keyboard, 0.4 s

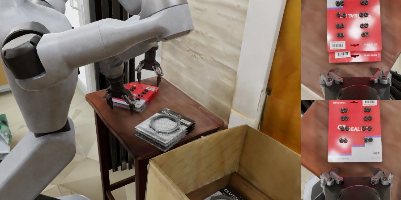R -108 642 1007, 9 98 20, 91 0 -42, 89. L -6 640 1224, -5 99 -12, -91 0 42, 88. Camera 651, 0 50 86, 100 -1 0

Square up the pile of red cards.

R> d3 w7 L> a7 r1 s17 k2 j1
